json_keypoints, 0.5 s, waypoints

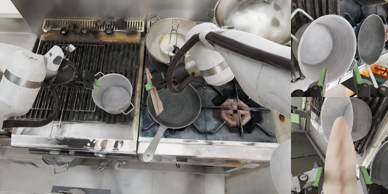R 450 13 217, -15 79 -60, 34 -53 -78, 56. L 453 249 213, 15 -64 -75, -3 -76 64, 42. Camera 71 -7 928, 43 6 -90, 7 -100 -3
{"right": {"points": [468.2, -80.9, 288.8, 437.0, 33.3, 246.2, 462.5, -6.7, 187.3]}, "left": {"points": [435.3, 325.6, 303.5, 452.5, 225.0, 233.2, 454.2, 272.4, 193.2]}}

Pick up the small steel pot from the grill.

{"right": {"points": [470.0, -79.4, 280.9, 434.8, -9.3, 182.5, 478.6, -64.6, 156.3]}, "left": {"points": [435.4, 313.4, 286.1, 459.9, 259.6, 177.1, 459.7, 320.8, 164.7]}}
